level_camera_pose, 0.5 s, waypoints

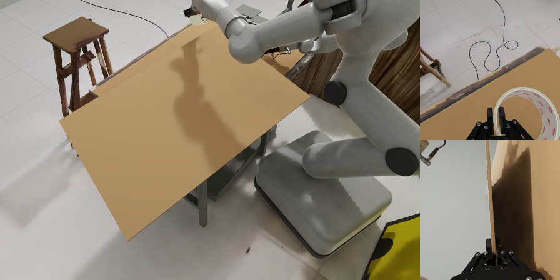R 164 826 1187, -98 11 -15, 9 99 11, 5. L -93 774 1400, -30 67 68, 91 0 41, 8. Camera 913, 0 77 64, 100 0 0
R541707547402511485509599511005 L477693600470567568591500541008

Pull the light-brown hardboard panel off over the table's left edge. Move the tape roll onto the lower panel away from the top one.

R540708533406514467511599512001 L477702602471568567592500540000
